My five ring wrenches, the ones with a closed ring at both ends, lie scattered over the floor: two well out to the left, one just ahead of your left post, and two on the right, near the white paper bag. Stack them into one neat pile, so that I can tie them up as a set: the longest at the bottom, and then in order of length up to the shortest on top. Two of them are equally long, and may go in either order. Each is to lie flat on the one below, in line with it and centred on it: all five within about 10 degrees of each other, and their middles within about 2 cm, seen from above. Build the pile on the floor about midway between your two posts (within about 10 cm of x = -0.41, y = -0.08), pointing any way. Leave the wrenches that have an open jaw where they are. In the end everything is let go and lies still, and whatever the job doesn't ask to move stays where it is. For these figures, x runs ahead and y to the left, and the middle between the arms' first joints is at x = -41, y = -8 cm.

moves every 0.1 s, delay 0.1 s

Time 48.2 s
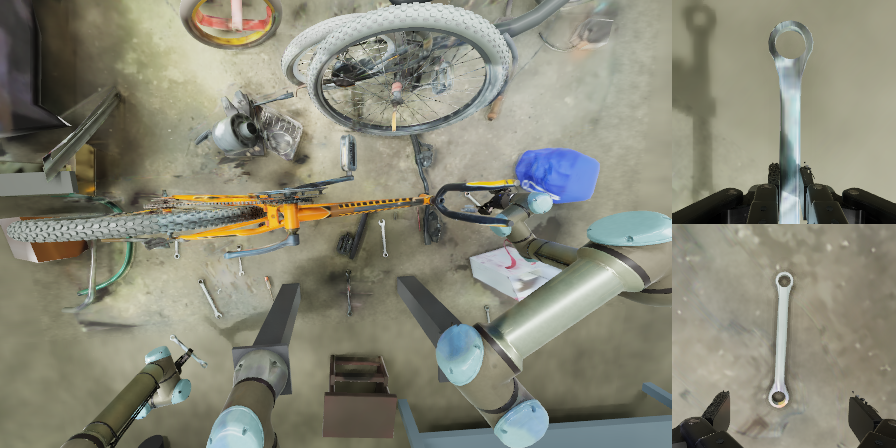C599 R685784238500600500436500423088 L329781049501600500431500428016

L539469480500480500490
L535471481500480500490
L534472481500480500490
L520481487500487501490
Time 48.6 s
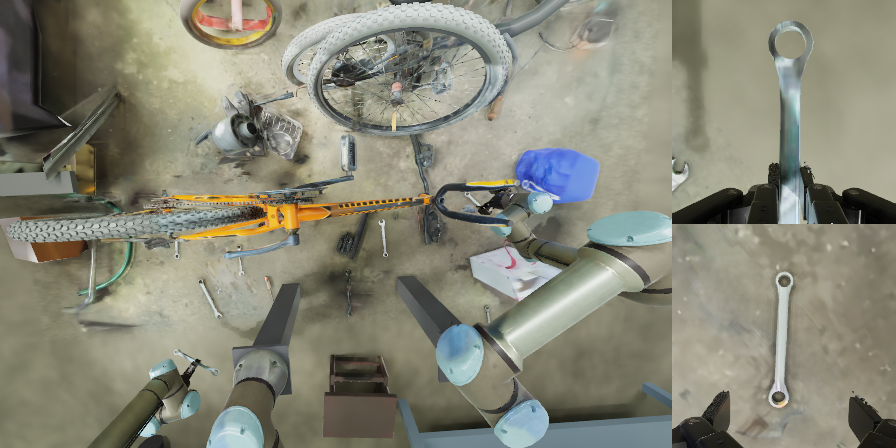C599 R685784238500600500436500423088 L343771042501600500451500413016

L508491494500494500490
L499498500
hold
L498498500
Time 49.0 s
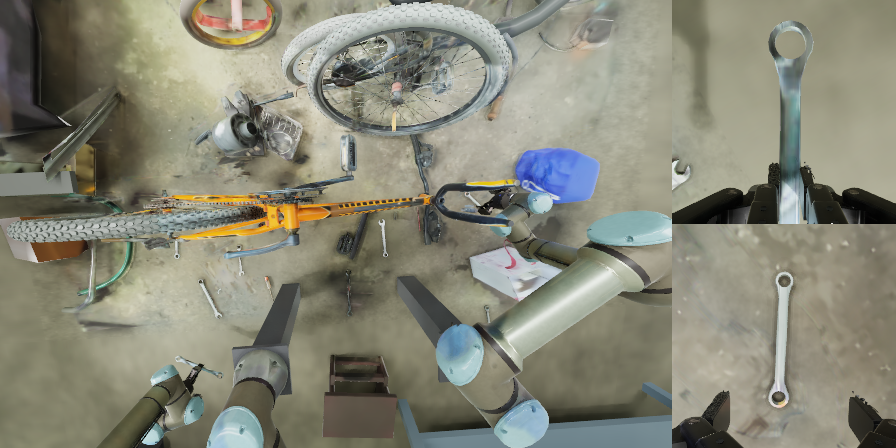C599 R685784238500600500436500423088 L346769041501600500456501410016

L498498500
hold
hold
hold
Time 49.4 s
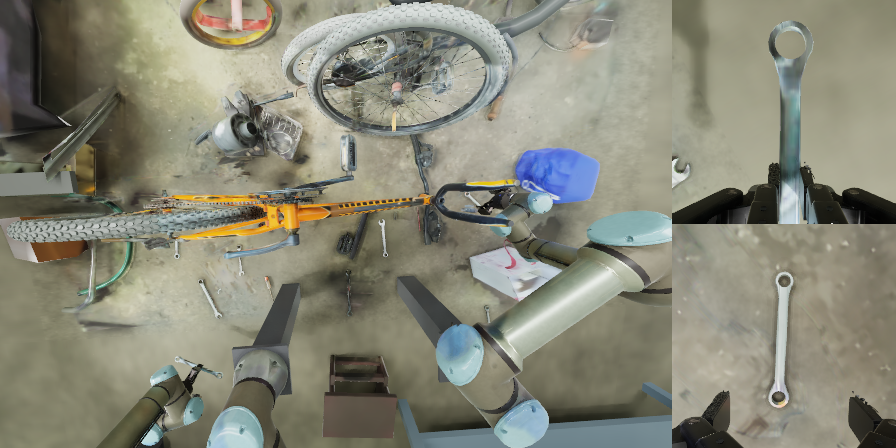C599 R685784238500600500436500423088 L345768041501600500456500410016

hold
L503499497
L513496488500497500490
L527491475500494500490
L543486463500490501490
L558481455500488501490
L574477450500485500490
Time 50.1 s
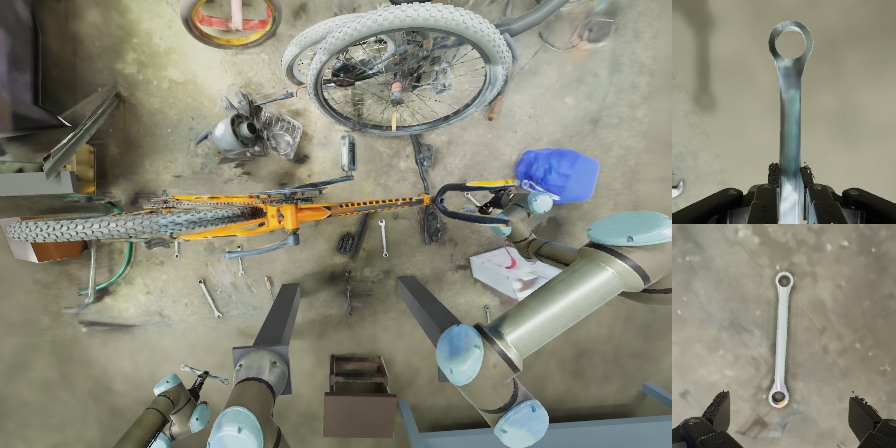C599 R685784238500600500436500423088 L359764030500600500465500406016

L588473450500483500490
L601470453500480500490
L613468460500479500490
L621466470500477500490
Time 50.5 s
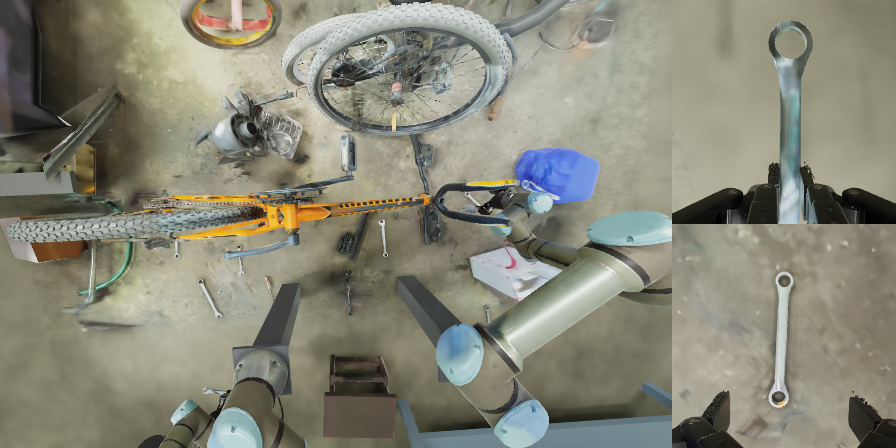C599 R685784238500600500436500423088 L394753012501600501489501401016

L627465483500477500490
L629464498499476500490
L628464512500476500490
L624464526500475500490
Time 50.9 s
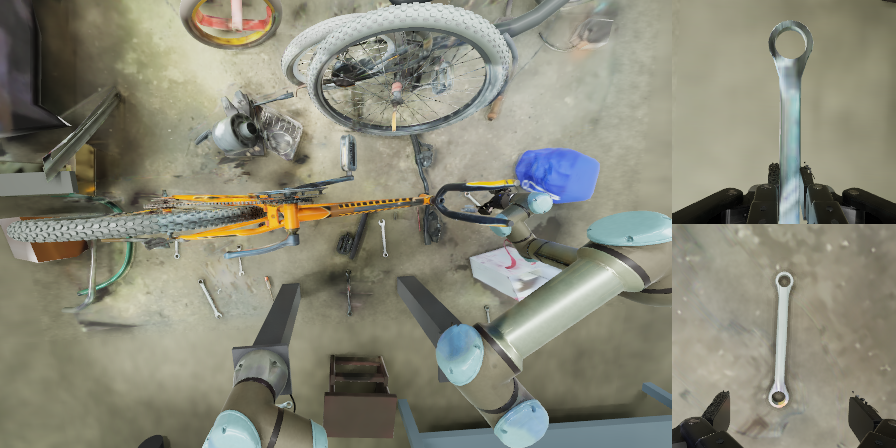C599 R685784238500600500436500423088 L441740010501600500519500402016

L616464539500476500490
L606466551499477500490
L593468558499478500490
L580470561500479500490
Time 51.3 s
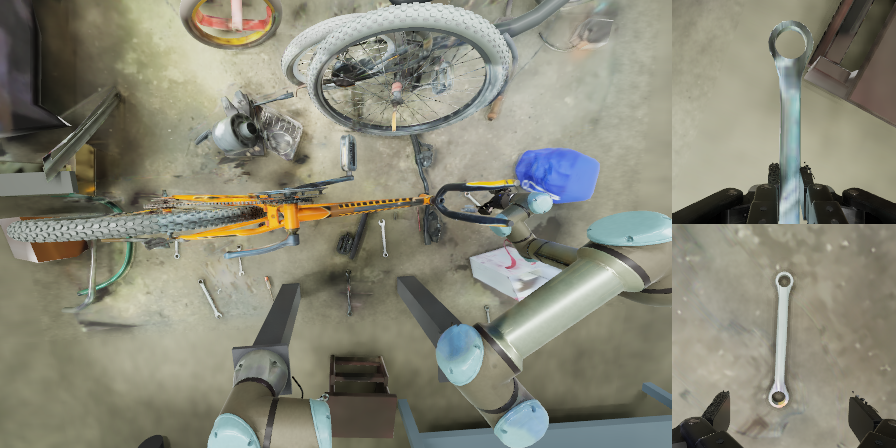C599 R685784238500600500436500423088 L481728026501600500547500412016

L566473562500481500490
L553476559500483500490
L541480554500485500490
L530483545500488500490
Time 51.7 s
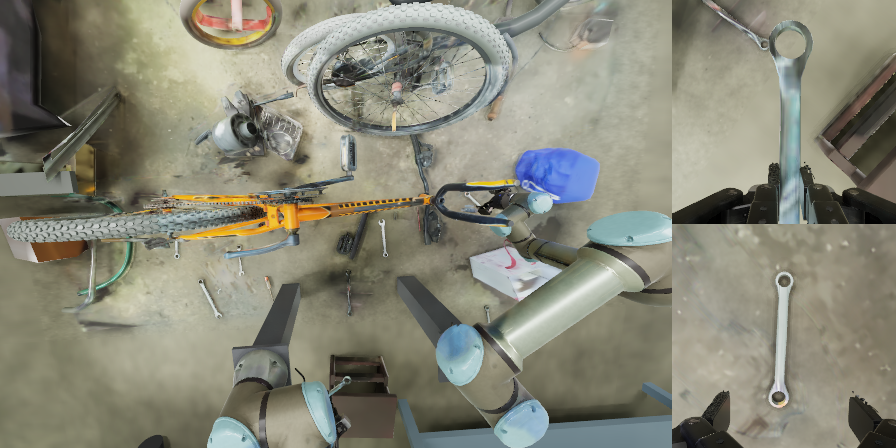C599 R685784238500600500436500423088 L502719048500600501566500425016

L520488535500491500490
L511493521500495500490
L505497509
L502499502
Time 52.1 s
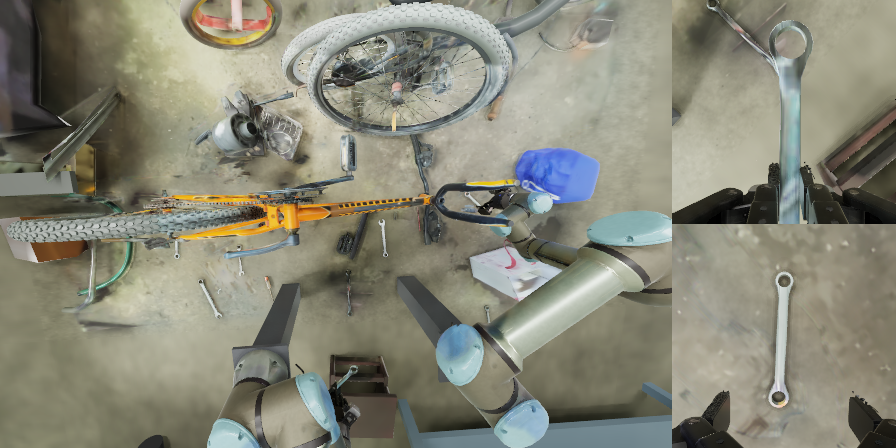C599 R685784238500600500436500423088 L507715057500600501572500430016

hold
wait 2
L505504503500497500490
L518516508500490500490
L536533518500481500490
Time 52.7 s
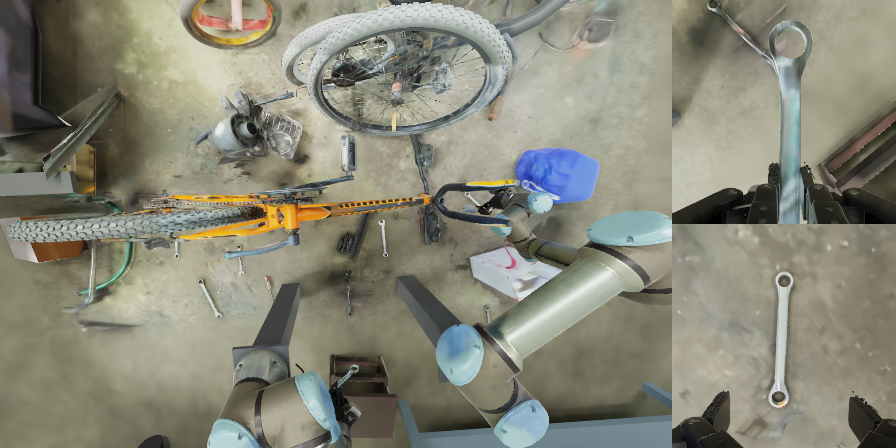C599 R685784238500600500436500423088 L509717058500600501574500433016

L551549532500472500490
L557561547500467500490
L555568561500464500490
L547570570500464500490
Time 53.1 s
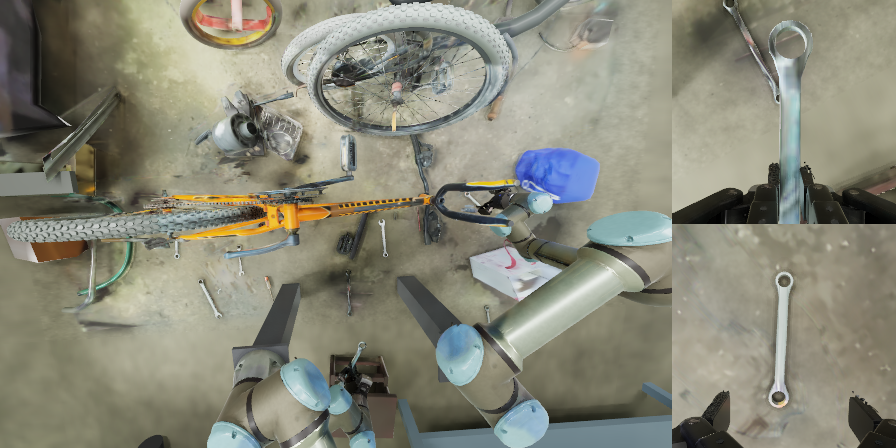C599 R685784238500600500436500423088 L529737073500600501594500466016

L534565571500467500490
L521553561500473500490
L510535541500483500490
L504516519500492500490
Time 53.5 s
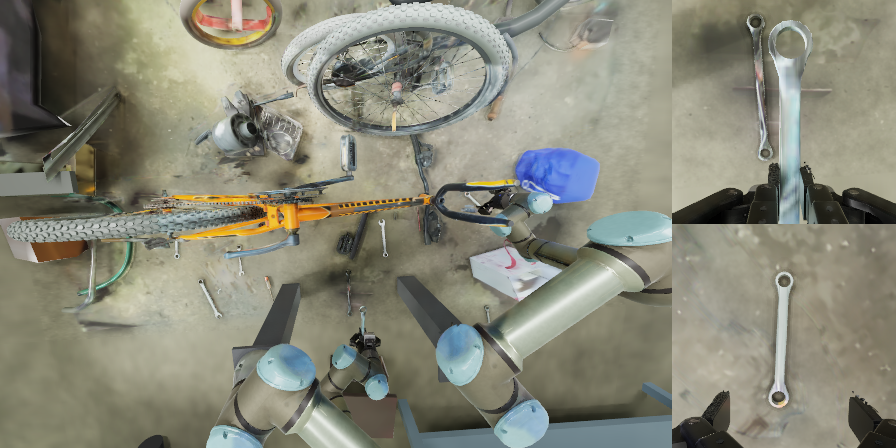C599 R685784238500600500436500423088 L539757095500600501600500501016

L501504504
hold
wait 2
L500507501
L500525505
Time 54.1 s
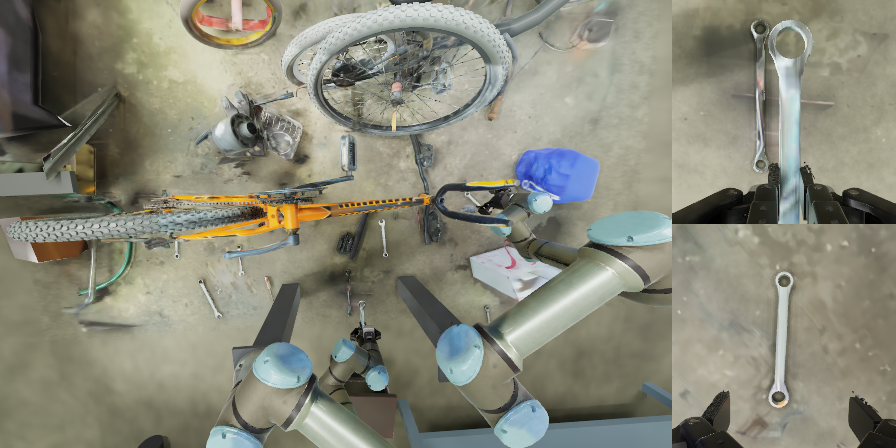C599 R685784238500600500436500423088 L539758096500600501600500503016

L498550512
L493571519
L485583526
L477586530
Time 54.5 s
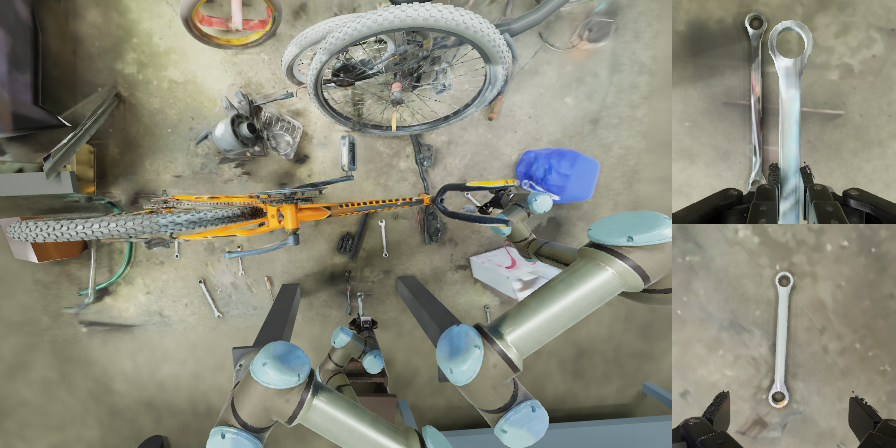C599 R685784238500600500436500423088 L537780102500600501600500503016

L472579532
L473564528
L480541519
L490519509
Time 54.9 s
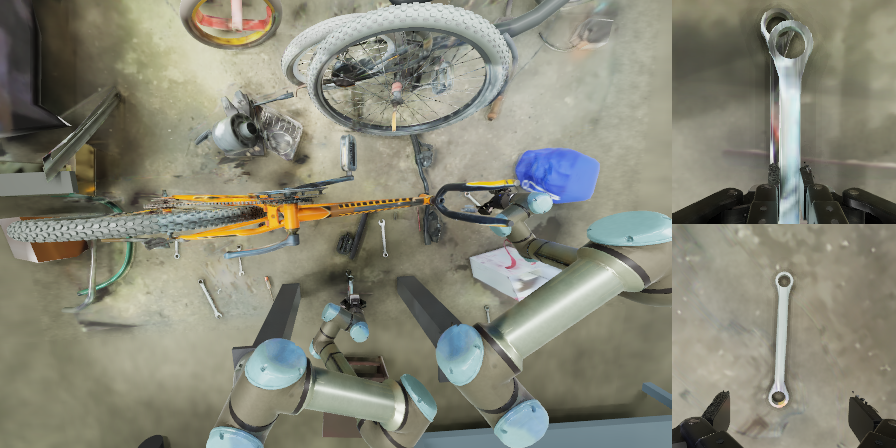C599 R685784238500600500436500423088 L529805112500600501600500503016

L496505503
hold
hold
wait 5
L500500500500500500540
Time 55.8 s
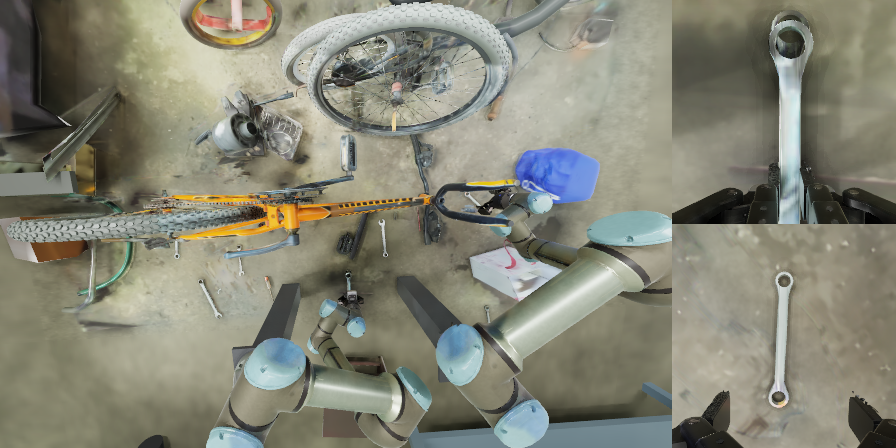C599 R685784238500600500436500423088 L528806112500600501600500503016

L500500500500500500540
L500499500500500500540
L500499500500500500540
L500485500500500500540
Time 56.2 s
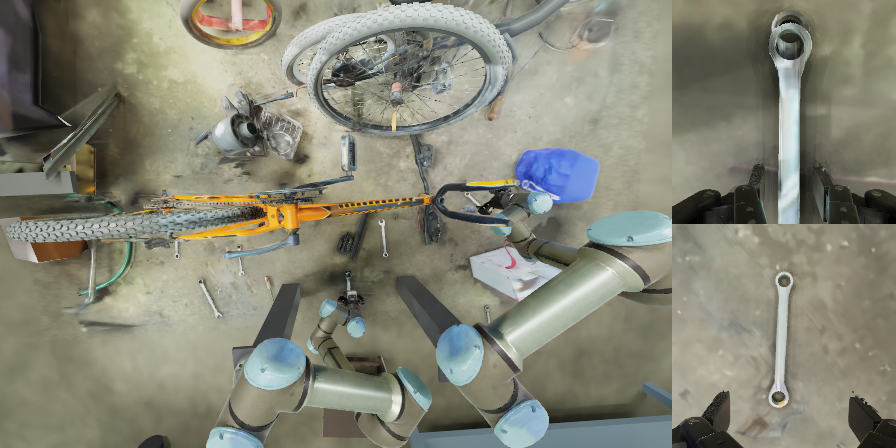C599 R685784238500600500436500423088 L527806113500600501600500503051

L501470499500500500537
L495461481500500500525
L490464463501501500513
L483467451
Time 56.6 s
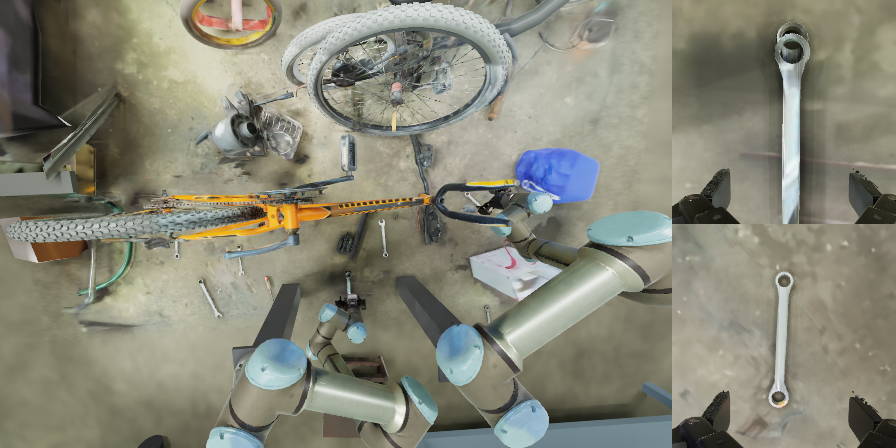C599 R685784238500600500436500423088 L525795107500600501600500503088

L482466452
L478466453501500500500
L477466453
L473466455502501500500
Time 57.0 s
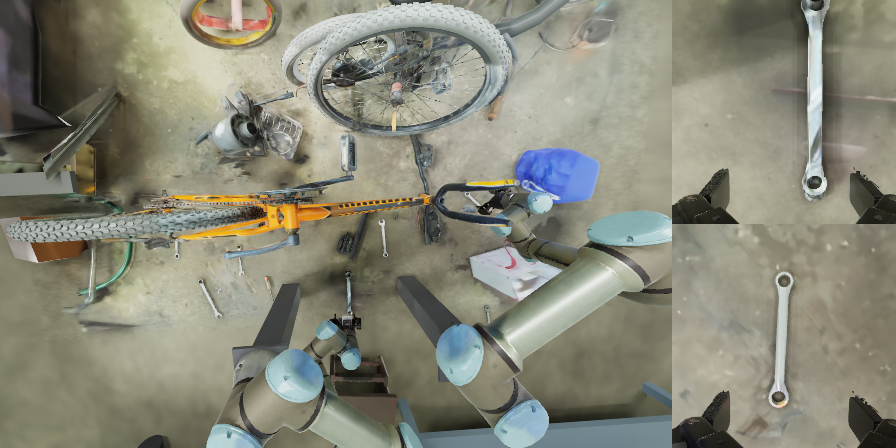C599 R685784238500600500436500423088 L518782090500600503600500502088

L472466457
L469466459502501500500
L468466460
L465466462502500500500
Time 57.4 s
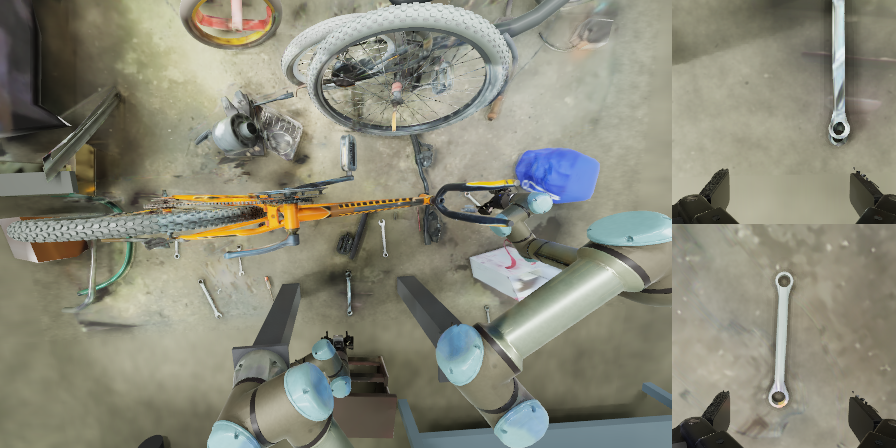C599 R685784238500600500436500423088 L507770075500600505600500501088

L463467464
L460466466502501500500
L459466468
L457466470
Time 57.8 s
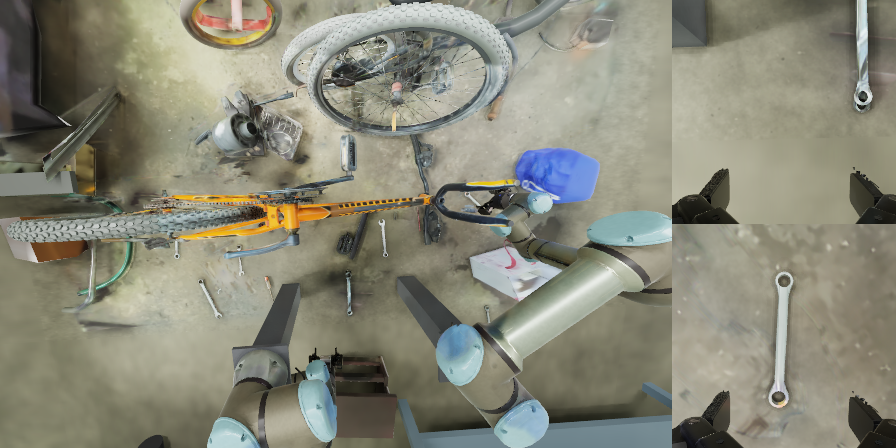C599 R685784238500600500436500423088 L493758063500600507600500500088

L456467472501500500500
L454466475
L454466477502501500500
L453466480
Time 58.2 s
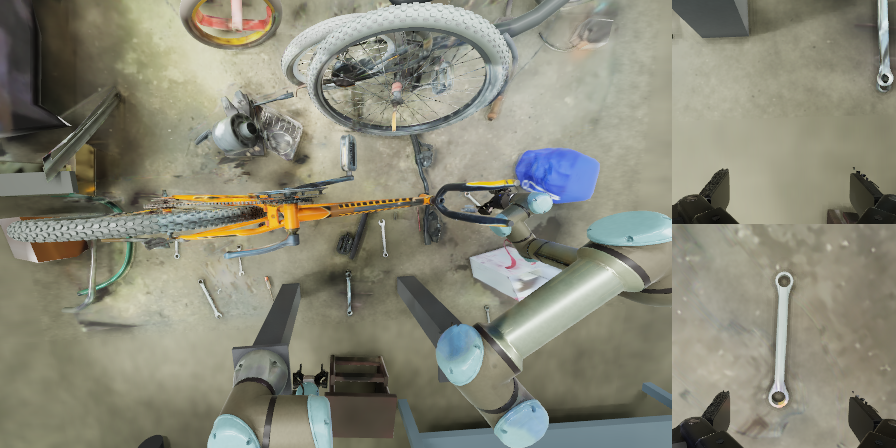C599 R685784238500600500436500423088 L476746054500600509600500500088

L452466481502501500500
L450466485
L449466487502500500500
L449466491
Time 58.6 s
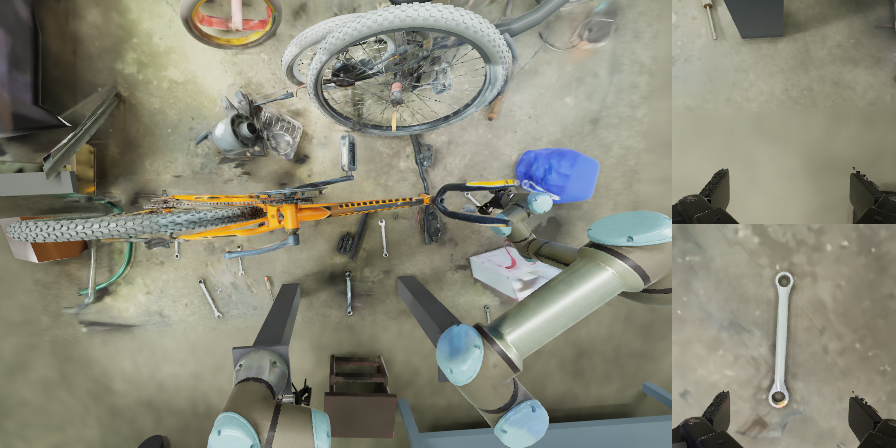C599 R685784238500600500436500423088 L459734048500599511600500499088

L449466492502501500500
L448467496
L447466497
L448466502501500500500
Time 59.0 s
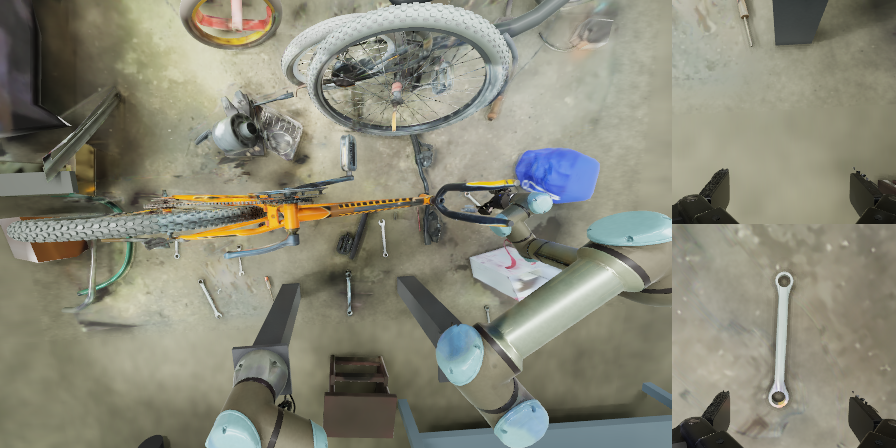C599 R685784238500600500436500423088 L440722046501599513600500499088

L448466503502500500500
L449467507
L448466508502501501500
L467478506
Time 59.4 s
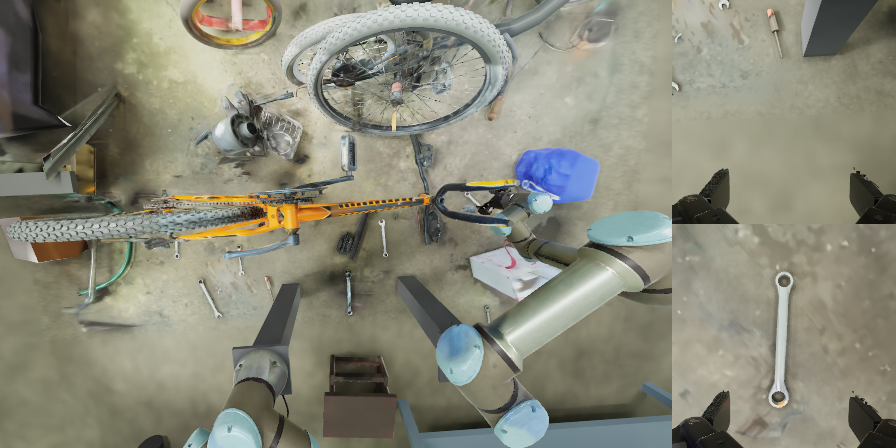C599 R685784238500600500436500423088 L422709048501599515600499498088

L486490502
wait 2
L494502499
L478508496
L453517493
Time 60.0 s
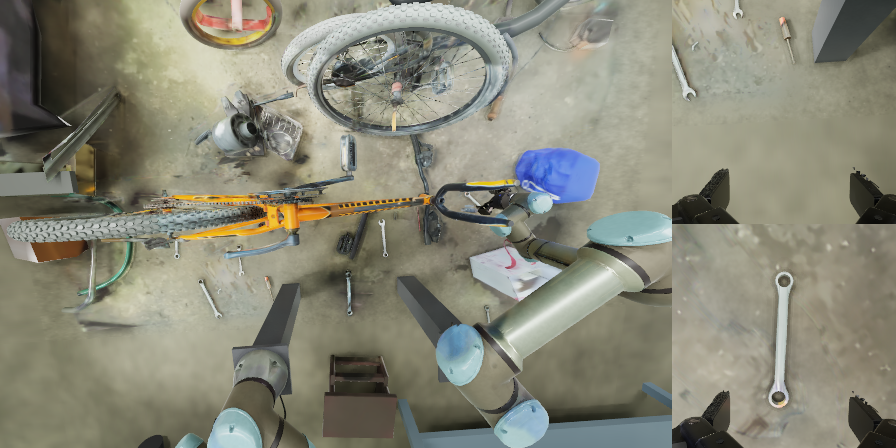C599 R685784238500600500436500423088 L416708048500599515600500498088

L428526494
L406535500499500501500
L388544512
L374553529500501501500
